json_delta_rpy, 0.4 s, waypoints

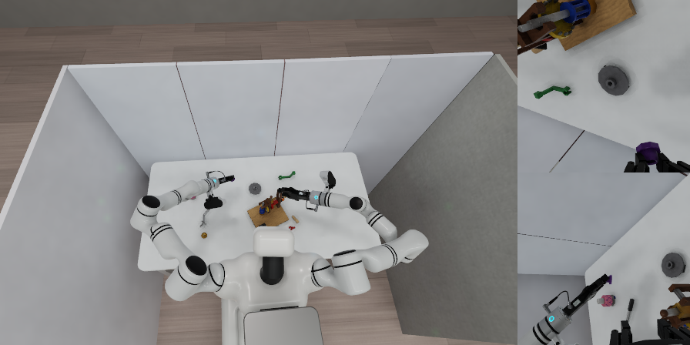R 369 -95 267, 39 78 -48, -10 -49 -87, 35. L 509 146 159, 55 -46 -69, 9 86 -50, 17. Camera -120 43 1356, 48 -3 -88, -4 -100 1

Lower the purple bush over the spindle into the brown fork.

{"right": {"position": {"x": -14.9, "y": 32.5, "z": 0.7}, "rotation": {"roll": 0.5, "pitch": -22.4, "yaw": 11.3}, "grip": 0.58}, "left": {"position": {"x": -35.6, "y": -30.2, "z": 37.1}, "rotation": {"roll": -21.8, "pitch": 12.0, "yaw": 3.5}, "grip": 0.00}}
